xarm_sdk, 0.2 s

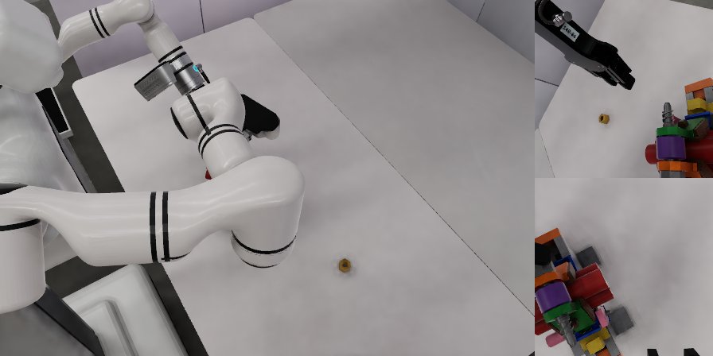R 325 -105 163, 20 7 -98, 33 -94 0, 27. L 368 44 163, 20 -72 -66, -50 51 -70, 22. Camera 115 -540 935, 29 50 -82, 86 -51 0
right.set_servo_cartesian([324.7, -104.8, 162.9, -179.9, -12.4, 19.3])
right.set_gripper_position(358)
left.set_servo_cartesian([367.8, 44.5, 163.1, -133.4, -15.3, -150.8])
left.set_gripper_position(293)

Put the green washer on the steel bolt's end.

right.set_servo_cartesian([318.4, -74.8, 173.8, -179.8, -13.4, 28.3])
right.set_gripper_position(200)
left.set_gripper_position(119)
